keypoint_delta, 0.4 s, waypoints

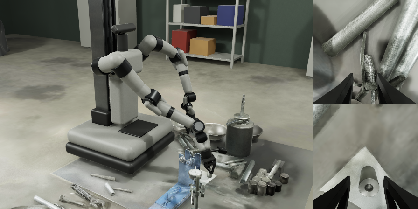R 286 900 1447, 26 96 5, 20 0 -98, 44. L 224 882 1884, 3 100 -1, -86 1 -50, 31. Base. Camera 947, 0 34 94, 100 0 0

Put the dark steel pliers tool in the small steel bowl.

R499499501494501505494502496 L501520498506499503498499499 B500500500
